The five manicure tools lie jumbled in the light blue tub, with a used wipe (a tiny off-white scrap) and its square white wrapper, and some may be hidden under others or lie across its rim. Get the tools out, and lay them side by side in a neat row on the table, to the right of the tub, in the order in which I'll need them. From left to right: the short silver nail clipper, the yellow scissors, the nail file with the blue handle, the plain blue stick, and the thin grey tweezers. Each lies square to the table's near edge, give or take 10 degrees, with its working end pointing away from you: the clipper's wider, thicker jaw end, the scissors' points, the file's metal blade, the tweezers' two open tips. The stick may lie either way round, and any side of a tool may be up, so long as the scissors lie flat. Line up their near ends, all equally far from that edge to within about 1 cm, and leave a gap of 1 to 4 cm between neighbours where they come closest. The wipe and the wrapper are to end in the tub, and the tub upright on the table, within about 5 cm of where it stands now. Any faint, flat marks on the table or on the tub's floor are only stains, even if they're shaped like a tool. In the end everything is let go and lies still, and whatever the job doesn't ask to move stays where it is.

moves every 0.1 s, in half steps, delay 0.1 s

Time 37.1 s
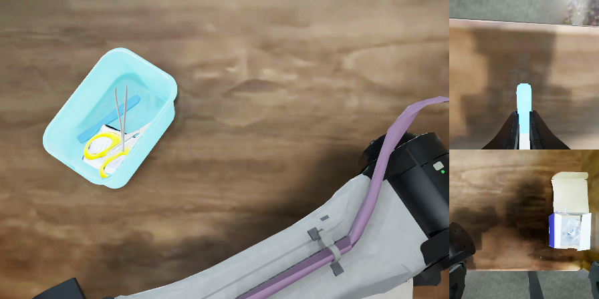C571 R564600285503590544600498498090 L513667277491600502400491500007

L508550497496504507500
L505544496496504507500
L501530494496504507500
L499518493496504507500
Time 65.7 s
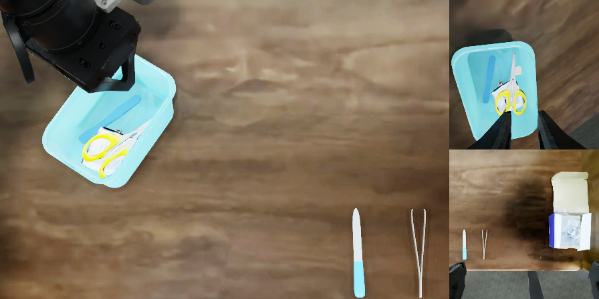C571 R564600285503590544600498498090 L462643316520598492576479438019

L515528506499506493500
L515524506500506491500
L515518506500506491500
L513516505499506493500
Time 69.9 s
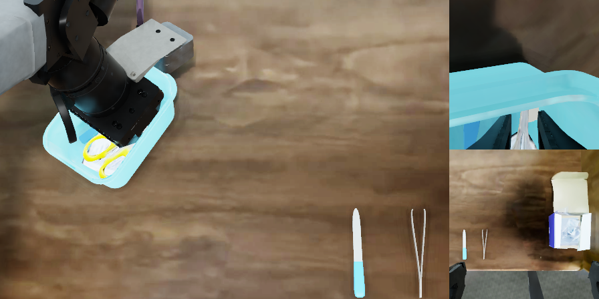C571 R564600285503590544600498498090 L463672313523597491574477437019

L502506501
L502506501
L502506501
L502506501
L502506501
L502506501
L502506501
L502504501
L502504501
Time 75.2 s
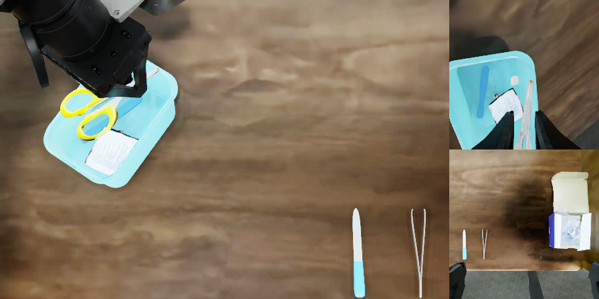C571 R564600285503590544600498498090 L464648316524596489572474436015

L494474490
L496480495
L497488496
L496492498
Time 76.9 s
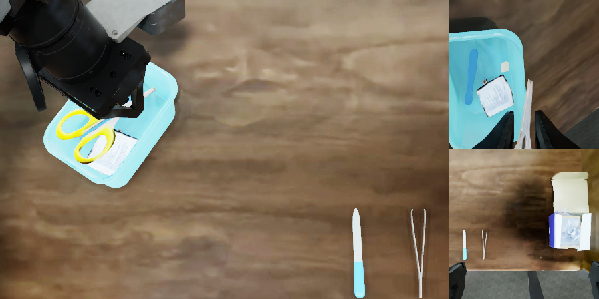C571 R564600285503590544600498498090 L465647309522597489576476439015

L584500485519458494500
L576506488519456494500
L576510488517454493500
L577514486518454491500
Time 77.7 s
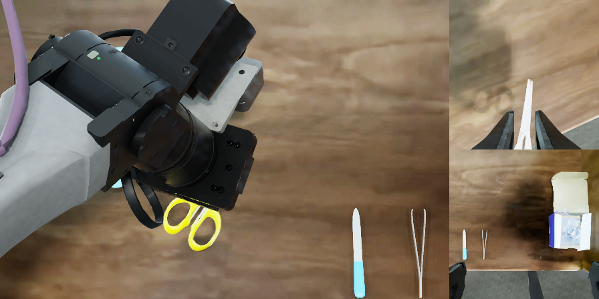C571 R564600285503590544600498498090 L486654293523597504591480463015

L571524489519454485500
L573526493520454483500
L564520499519460485500
L559524503517464484500
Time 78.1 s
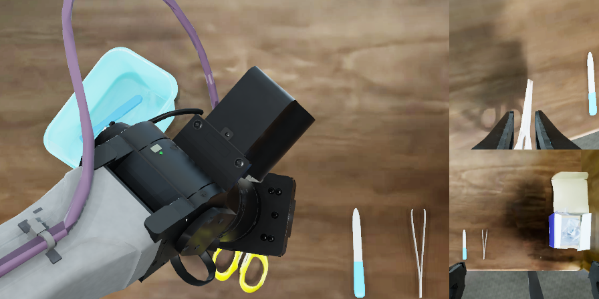C571 R564600285503590544600498498090 L495661286524596512595479477015

L555528511517468484500
L542524515514474487500
L536534517509482491500
L532544521507486495500
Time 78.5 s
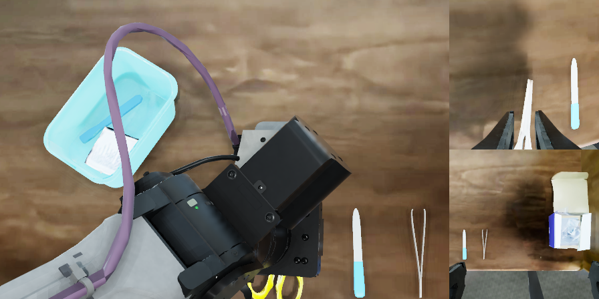C571 R564600285503590544600498498090 L501663285528594520596475486015

L527548518505490498500
L525546513505492498500
L523538512505494498500
L522534514505494498500
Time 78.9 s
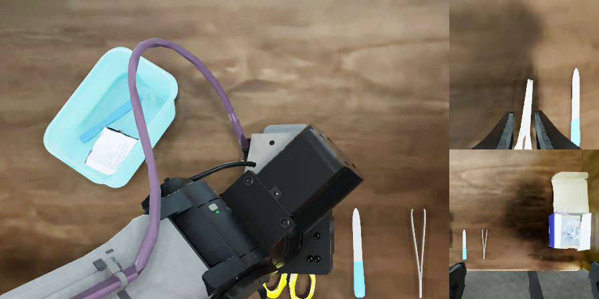C571 R564600285503590544600498498090 L503668286528594522596474489015

L519536512504494497500
L519534512504496497500
L517520511504496497500
L513508509
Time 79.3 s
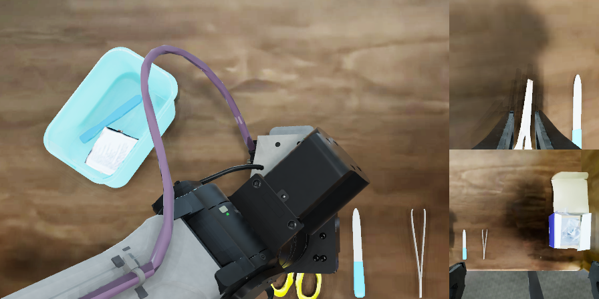C571 R564600285503590544600498498090 L505671286528593522596474489015

L512506506
L512506506
L512506506
L512506508
L512506506
L512506508
L512506508
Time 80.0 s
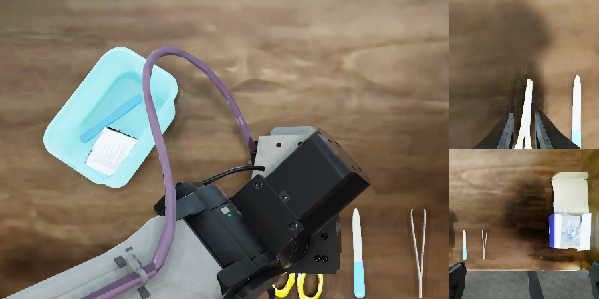C571 R564600285503590544600498498090 L505671286528593522596474490015

L511506510
L511506510
L511506510
L511506510
L511506510
L509506509
L508502506
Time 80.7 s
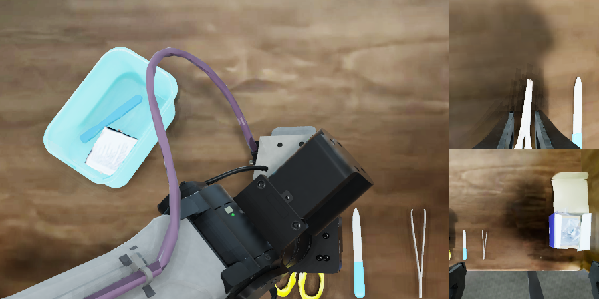C571 R564600285503590544600498498090 L505672287527593523596474490015

L506498505
L507498504
L505498503
L505498503
L504498505
L504498505
L504498505
L503498504
L503498504
L503500504
L503500504
L503500504
hold
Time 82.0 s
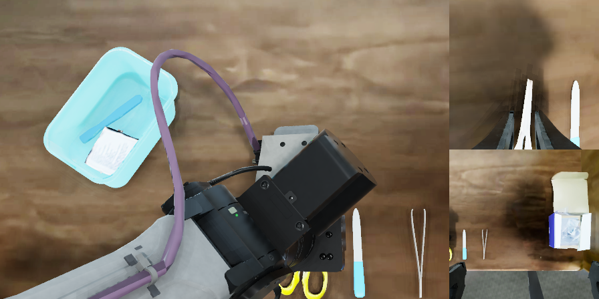C571 R564600285503590544600498498090 L506672287528593524596474491015

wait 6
L500502500
L499506502
L499506502500500500517
L499504502500500500517
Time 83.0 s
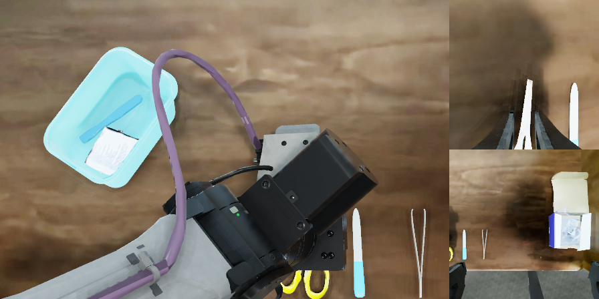C571 R564600285503590544600498498090 L506672287528593524596473490018

L499502502500500500511
L495504497
L493504496
L494504499
L493480496
L491458495
L489436494
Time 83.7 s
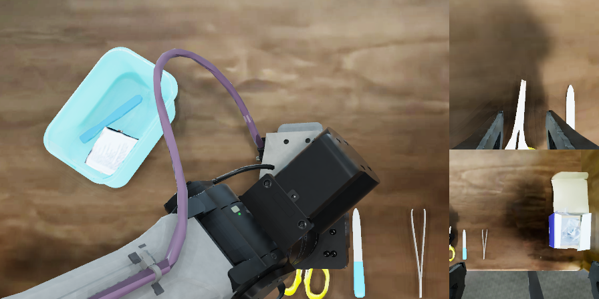C571 R564600285503590544600498498090 L507671288529593524596473490032

L488416492
L483404494501500503500
L478402495501502503500
L456416507498512512500
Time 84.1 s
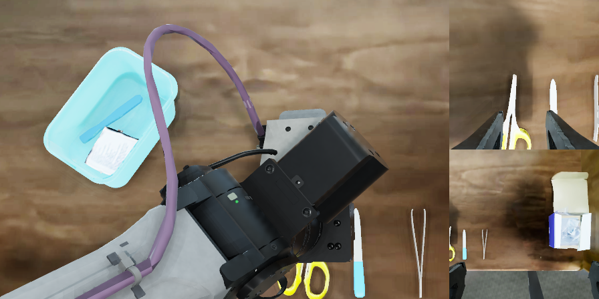C571 R564600285503590544600498498090 L507662288529593525596473490032

L435430513498520521500
L415444526496528529495
L402452528494534533495
L418460516494534529492
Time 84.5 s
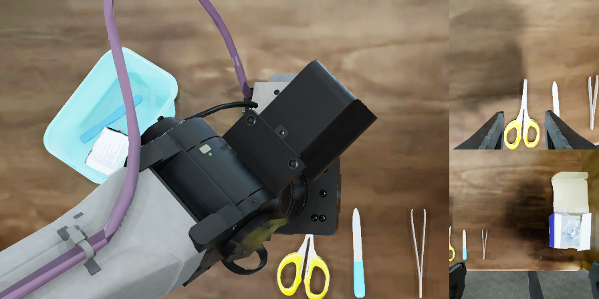C571 R564600285503590544600498498090 L501653293523594523597480484029

L418466514492536529492
L415472512488540532493
L424476512490536528500
L418484516486536531500
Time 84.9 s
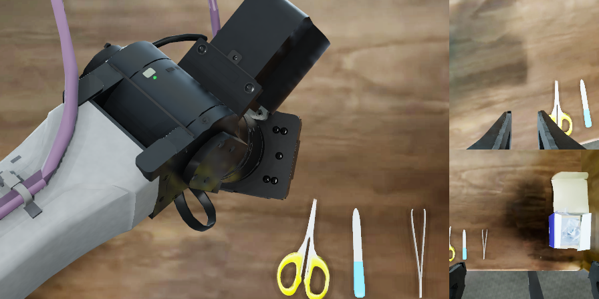C571 R564600285503590544600498498090 L492646300516597520595491471019

L413492511484540535500
L426494509484536530500
L417492513483536529500
L414490514482538531500
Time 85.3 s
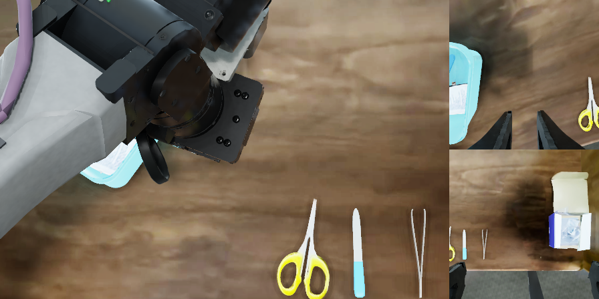C571 R564600285503590544600498498090 L482643306507598517591501458018

L423492510482534527500
L418496511481536528500
L413498511477538531500
L423498510479534527500
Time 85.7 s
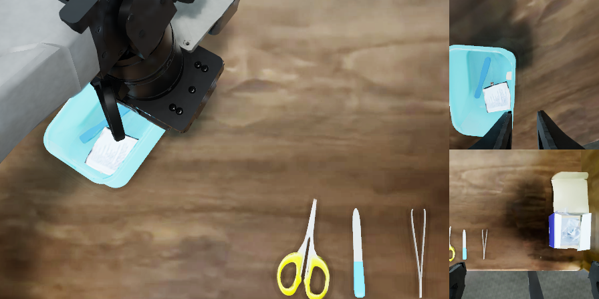C571 R564600285503590544600498498090 L472642311498599512583508445018

L418498510477534527500
L421498504476534524500
L426496504477534522500
L435506500478530520500
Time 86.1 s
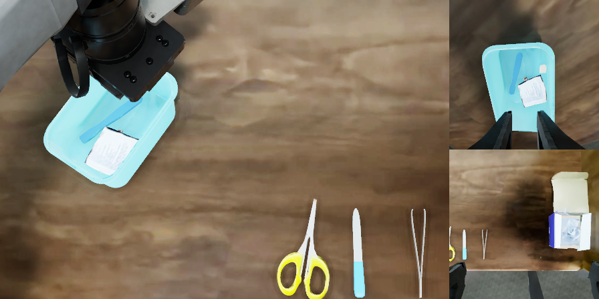C571 R564600285503590544600498498090 L462641318489599509574514434018

L446514492479526519500
L459518488481522515500
L472520485483516511500
L481520485486510509500
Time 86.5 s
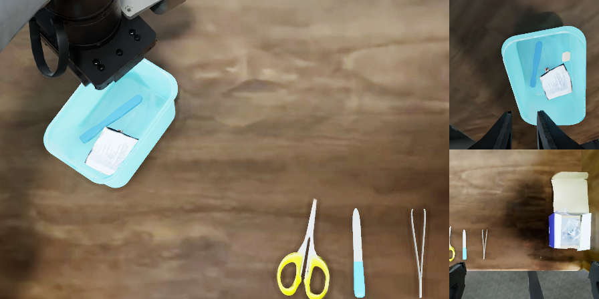C571 R564600285503590544600498498090 L456643320482598505566516426018

L486520484488506505500
L487520482489504503500
L490526481489504503500
L490528481489504503500
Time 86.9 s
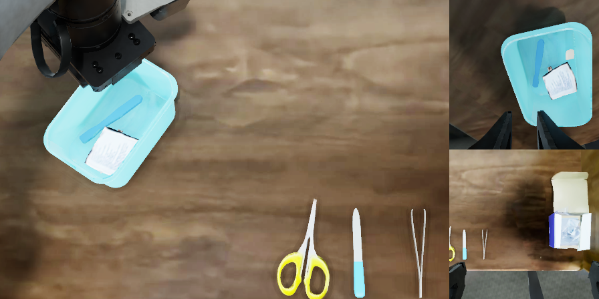C571 R564600285503590544600498498090 L455645320481598504563516424018

L490520484490504502500
L492512485492504503500
L492508485492502503500
L490508484490502502500
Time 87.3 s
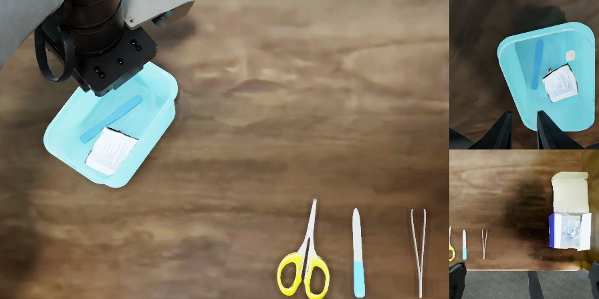C571 R564600285503590544600498498090 L455647320480598504563515424018

L491508482490502502500
L491508482490502502500
L491508482490502502500
L491508482490502502500
L491508482490502502500
L491508482490502502500
L492508485492502503500
L493504487493500501500
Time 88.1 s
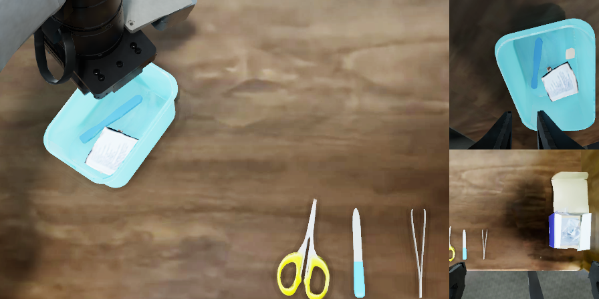C571 R564600285503590544600498498090 L455647319480598503562515423018

L494502490
L494502490
L496502491
L496502491
L496502491
L496502491
L496502491
L496502491
L496502491
L497502494
L497502494
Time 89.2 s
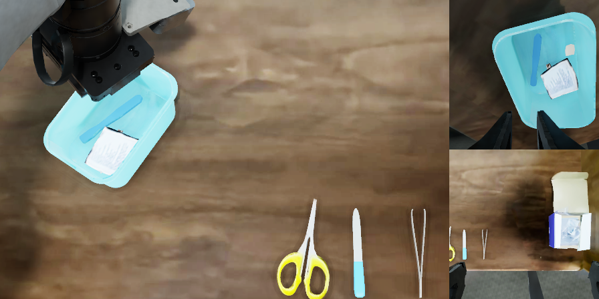C571 R564600285503590544600498498090 L454648318479598501562514423018

L499502497
hold
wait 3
L505530498
L509560496500502500500
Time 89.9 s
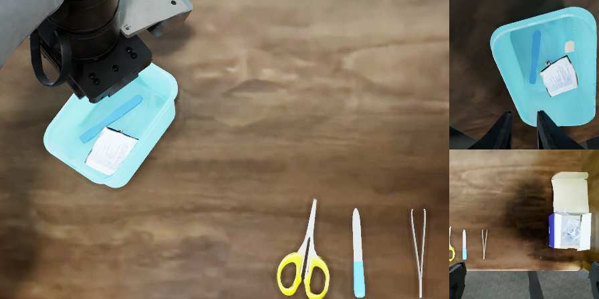C571 R564600285503590544600498498090 L454648318479598500562513423018

L513576497
L517576511506504497500
L520572526512502495500
L520552526512502495500
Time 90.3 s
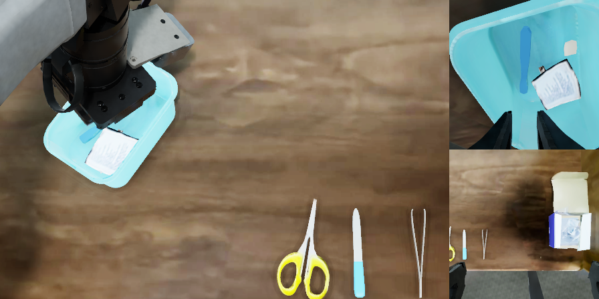C571 R564600285503590544600498498090 L453659315477597495562511422018

L515552523512500495500
L511546522511500497500
L508538520509500496500
L510536519509500496500
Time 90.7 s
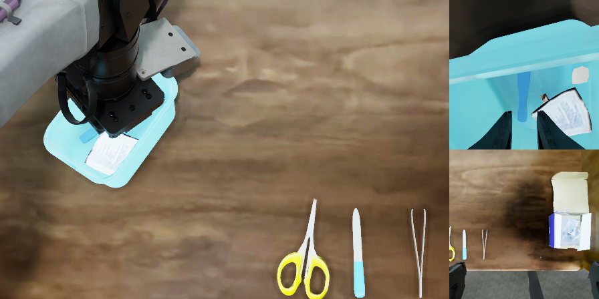C571 R564600285503590544600498498090 L453668316478597497562511422018

L511532517508502497500
L511526514506502497500
L510524512505502498500
L509522509
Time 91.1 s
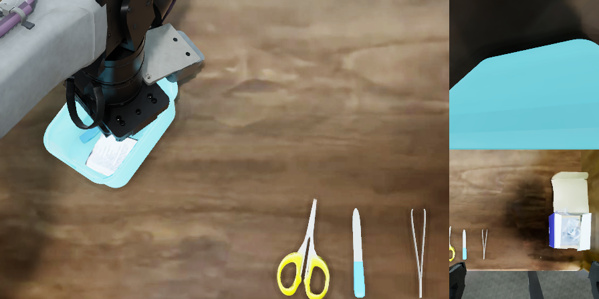C571 R564600285503590544600498498090 L454672317478598498562512422018

L507522508
L507520508
L507512508
L507506508
L507506508
L507506508
L509506509
L507506508
L507506508
L507506508
L507506508
L507506508
L507506508
L507506508
L503506506
L503506506
L503506506
L503506506
L502506505
L503506506
L503506506
L503506506
L503506506
L503506506
L503506506503498499495
L502506505503498499495
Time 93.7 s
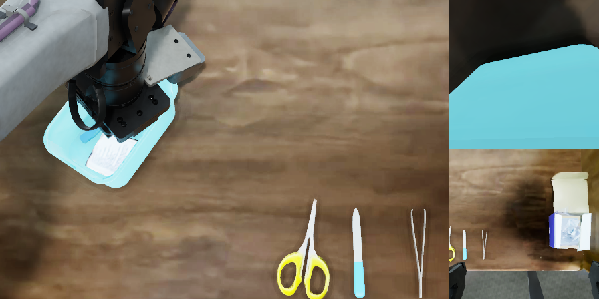C571 R564600285503590544600498498090 L454673317479598498561512422017

L502508505503498499493
L502508505503498499494
L501508503503498499495
L501508503500498500495
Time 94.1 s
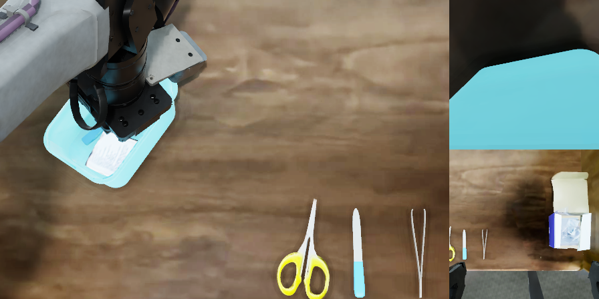C571 R564600285503590544600498498090 L454673318479598499561512422009

L499508502500498500495
L501508503500500500495
L499500497499500502506
L496490491496500503500
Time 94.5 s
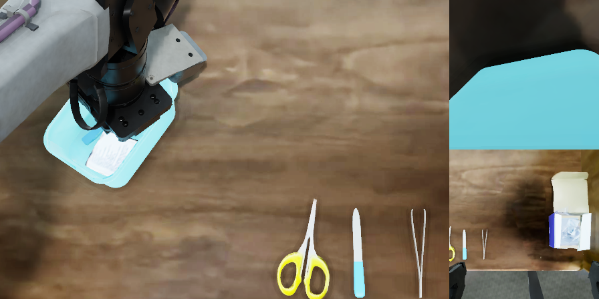C571 R564600285503590544600498498090 L454673318479598499561512422009

L495484493
L495478493
L497472496
L497466496
L497454496
L497446494
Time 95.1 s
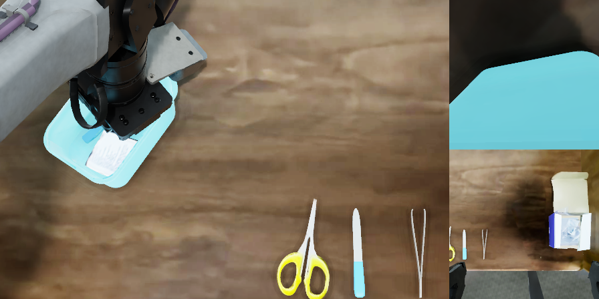C571 R564600285503590544600498498090 L454673318479598500561513422009

L494426490
L493410487497500501500
L493386487
L492366485
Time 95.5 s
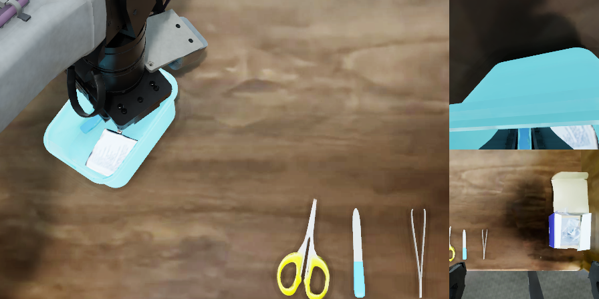C571 R564600285503590544600498498090 L455668319479598500561513422009

L494344486503500499500
L490334479503500499500
L488372471
L486412466
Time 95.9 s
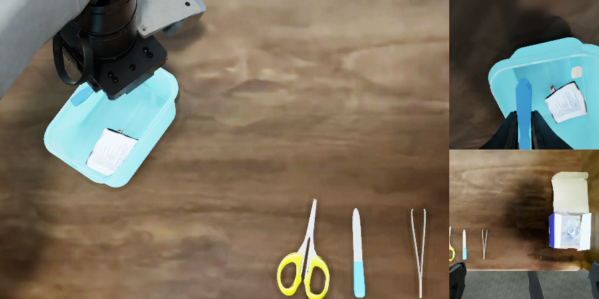C571 R564600285503590544600498498090 L456653322481598503562514422009

L483450462494498503500
L485466468494498503500
L487464473
L489464474
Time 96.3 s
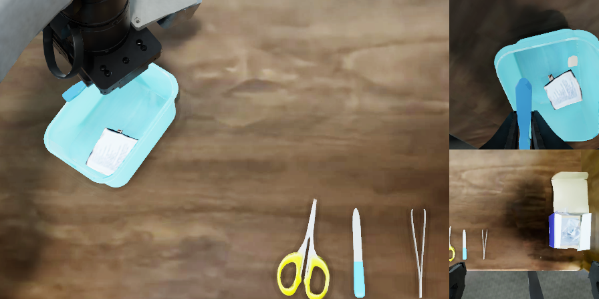C571 R564600285503590544600498498090 L456650321480598502561514422009

L488462476
L488462476
L489460478
L490460477
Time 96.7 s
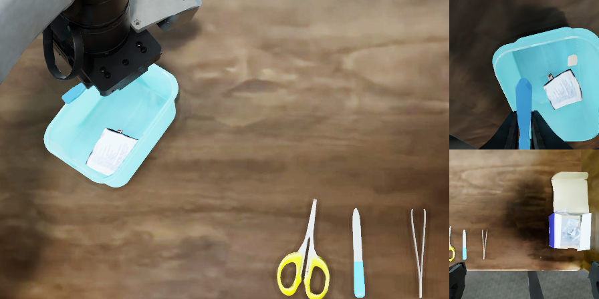C571 R564600285503590544600498498090 L455651321480598501561513422009

L490458479
L489458478
L489460478
L489458478
L491458478
L491458478
L489458478
L500500500500500500500
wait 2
L496494491
L495488488
L495486488
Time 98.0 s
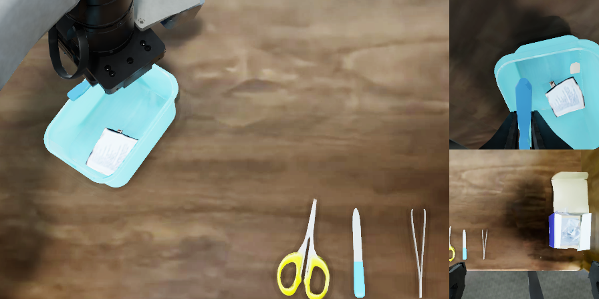C571 R564600285503590544600498498090 L456652322481598502562514422009

L495486488
L498466486
L501446485498498499500
L526448471499490497500
L552460457498480495500
L552476452496480495500
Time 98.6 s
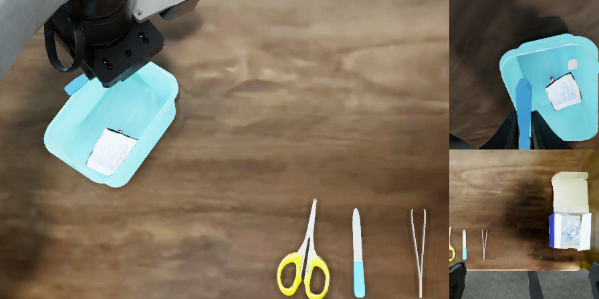C571 R564600285503590544600498498090 L458648321481598503563514423009

L562482449497476492500
L563486452501470489500
L570492448501464489500
L577494443502462488500
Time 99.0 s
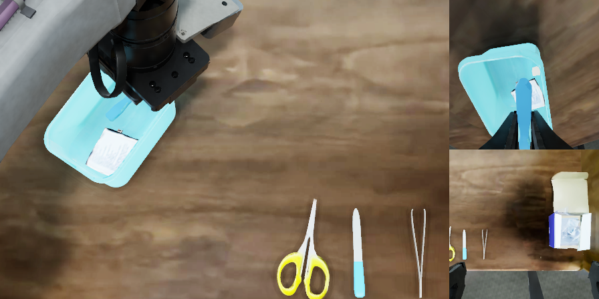C571 R564600285503590544600498498090 L468649315483599500569512428009

L582488446503462486500
L581488447504460484500
L579486451506460485500
L578490450504458484500
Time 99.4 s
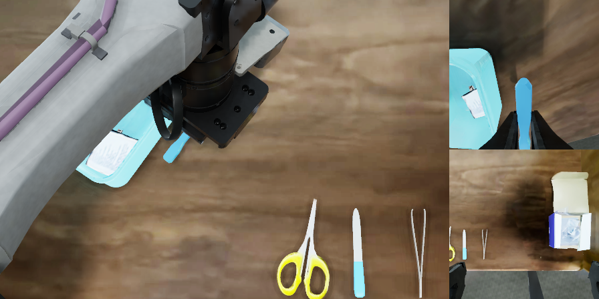C571 R564600285503590544600498498090 L480653307487599497579508439009

L578488450504458484500
L578490450504458484500
L576492449503458486500
L576496449501458485500
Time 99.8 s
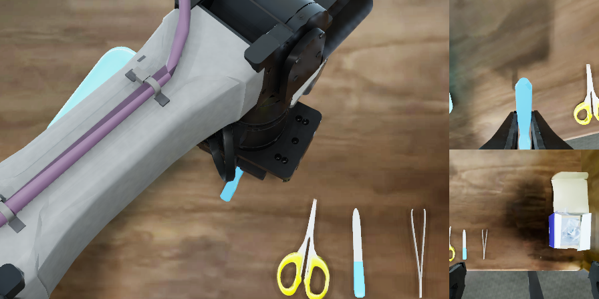C571 R564600285503590544600498498090 L493656299493600496588504452009

L576498449501458485500
L576502449498458486500
L573504450498458486500
L575510451497458487500
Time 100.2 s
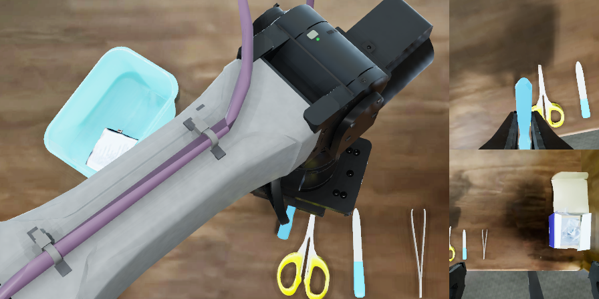C571 R564600285503590544600498498090 L504658291500600495594499466009

L574520448495458488500
L567522453494462490500
L561530460493466492500
L555534468494470495500
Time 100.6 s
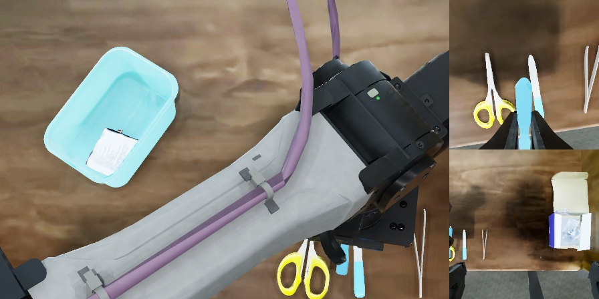C571 R564600285503590544600498498090 L516661284506600495598493481009

L540526480496476495500
L532526490497482496500
L530518499500488496500
L523514503500490496500
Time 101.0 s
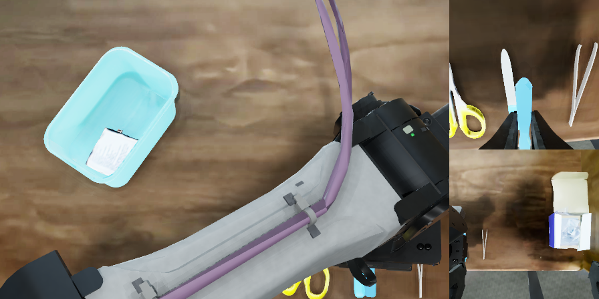C571 R564600285503590544600498498090 L521668281508599493599492490009

L524514501502494496500
L522508500502494496500
L522506500
L520504501
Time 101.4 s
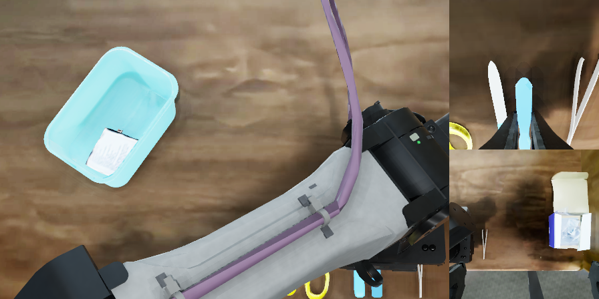C571 R564600285503590544600498498090 L523672281508599493599491492009

L520510501
L515510501
L512504499
L508498497
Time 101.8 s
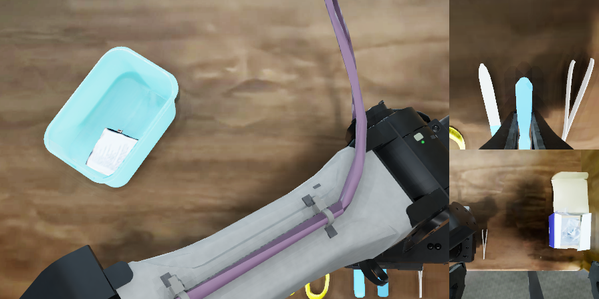C571 R564600285503590544600498498090 L524672281509599493599490493009

L508498497
L510498498
L508500497
L508500497
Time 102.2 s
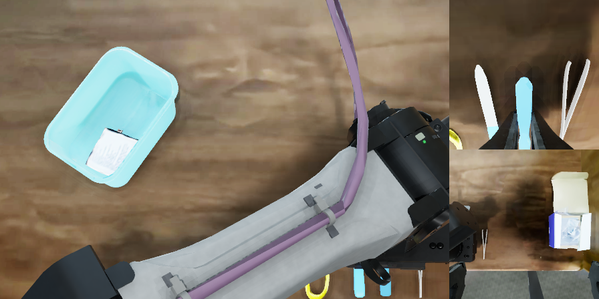C571 R564600285503590544600498498090 L525672281510599493599489493009

L505500498
L505498498
L505498498
L505500498
L506498497
L505498498
L505498498
L505498498
L505498498
L505502498
L505506498
L503504499500500500516
L503504499500500500516
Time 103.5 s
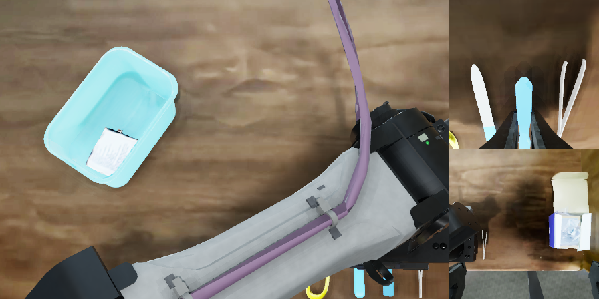C571 R564600285503590544600498498090 L526672281510599493599489494012

L501502498499500502511
hold
hold
hold
